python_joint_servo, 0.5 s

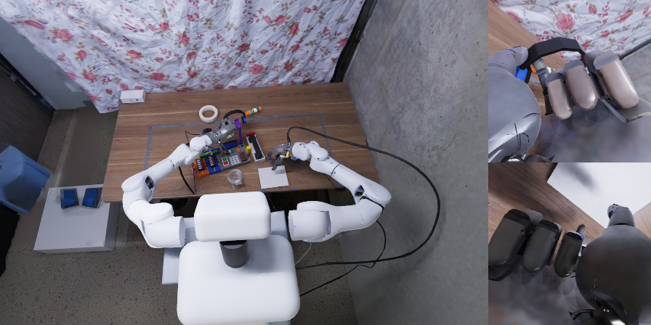R joints -36 -73 -45 -114 -10 -6 33, 450 -192 52, -30 19 -94, -95 -8 29, 42, tips -49 -129 238, -48 -181 242, -20 -140 138, -1 -142 133, 16 -149 128. L joints 10 43 73 -88 138 -2 6, 697 54 139, 99 14 -3, 14 -99 9, 4, tips -77 154 208, -78 171 214, -43 152 124, -25 150 119, -8 162 112. Camera -192 -21 1305, 47 -1 -88, -6 -100 -1
right.servo_j([-0.629, -1.266, -0.783, -1.996, -0.178, -0.111, 0.585])
right.gripper.move(0.042)
right.move_thumb(-0.049, -0.129, 0.238)
right.move_index(-0.048, -0.181, 0.242)
right.move_middle(-0.020, -0.140, 0.138)
right.move_ring(-0.001, -0.142, 0.133)
right.move_little(0.016, -0.149, 0.128)
left.servo_j([0.177, 0.752, 1.269, -1.533, 2.405, -0.039, 0.113])
left.gripper.move(0.004)
left.move_thumb(-0.077, 0.154, 0.208)
left.move_index(-0.078, 0.171, 0.214)
left.move_middle(-0.043, 0.152, 0.124)
left.move_ring(-0.025, 0.150, 0.119)
left.move_little(-0.008, 0.162, 0.112)

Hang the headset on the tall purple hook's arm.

right.servo_j([-0.635, -1.264, -0.776, -1.995, -0.180, -0.110, 0.588])
right.gripper.move(0.045)
right.move_thumb(-0.048, -0.130, 0.238)
left.servo_j([0.167, 0.786, 1.280, -1.527, 2.411, 0.010, 0.229])
left.gripper.move(0.000)
left.move_thumb(-0.077, 0.154, 0.209)
left.move_index(-0.078, 0.171, 0.213)
left.move_little(-0.008, 0.162, 0.111)
